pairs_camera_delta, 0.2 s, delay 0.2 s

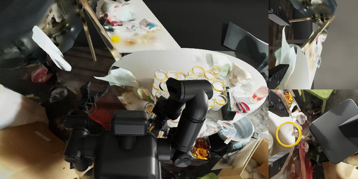R 150 282 1103, -1 54 84, -82 -48 30, 101. L -252 -52 1145, 17 -66 73, 98 15 -9, 108. Camera 1103, 1 -53 -85

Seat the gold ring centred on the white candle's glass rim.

R: position x=+1 y=+3 z=+7 rotation rx=+0.2 ry=+0.0 rz=+0.1 grip=-1
